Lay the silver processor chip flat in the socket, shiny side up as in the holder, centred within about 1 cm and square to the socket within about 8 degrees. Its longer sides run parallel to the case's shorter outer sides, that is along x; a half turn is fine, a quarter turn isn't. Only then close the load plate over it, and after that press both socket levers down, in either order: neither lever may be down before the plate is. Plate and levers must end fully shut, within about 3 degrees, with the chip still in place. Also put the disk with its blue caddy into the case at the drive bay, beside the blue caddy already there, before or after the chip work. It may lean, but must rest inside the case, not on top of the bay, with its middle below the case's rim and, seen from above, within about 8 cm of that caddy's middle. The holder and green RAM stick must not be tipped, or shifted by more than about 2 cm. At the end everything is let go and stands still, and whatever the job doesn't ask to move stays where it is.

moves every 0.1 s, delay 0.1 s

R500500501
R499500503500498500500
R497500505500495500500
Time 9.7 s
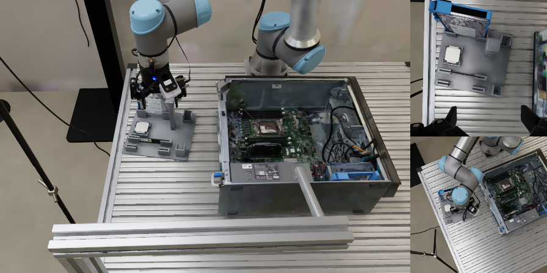C551 R464688429501600505600498505087

R495500509500491500500
R493499514499487499500
R491499518499483499500
R490500521499479499500
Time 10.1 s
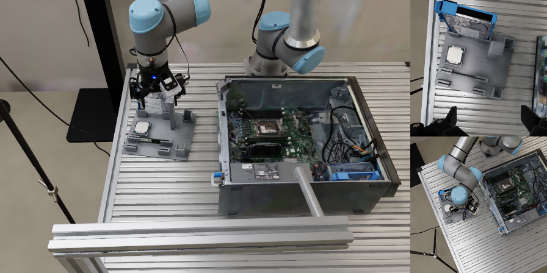C551 R463689431502600505599498512087

R489500524499476499500
R488500527499473499500
R487500530499471499500
R487500533498469499500
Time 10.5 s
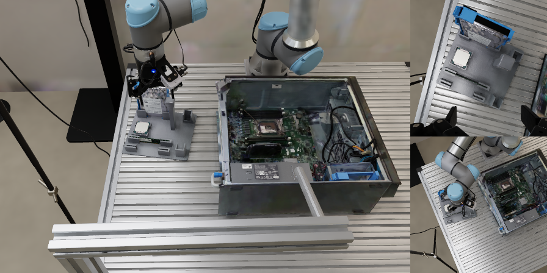C551 R460689436502600505595497531087

R487500535498467499500
R487500536498466499500
R488500537498465499500
R489500537498464499500
